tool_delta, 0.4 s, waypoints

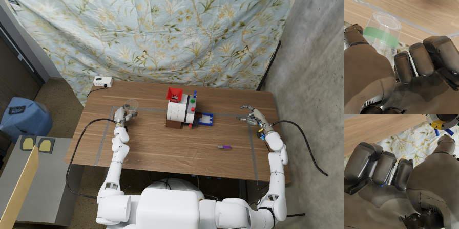R 438 1091 703, -79 50 35, -40 1 -92, 68, tips -46 -134 236, -42 -217 236, -9 -152 134, 12 -153 130, 32 -157 124. L -270 1241 819, 45 71 54, -74 -5 68, 70, tips -62 130 229, -63 216 229, -23 155 127, -2 156 126, 18 164 119. Camera 1329, 1 84 54, 100 -1 0

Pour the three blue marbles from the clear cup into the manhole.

R500500500500500500502t500500500i500501500m500500500 L526501519500500499499t500500500i500500500m500500500
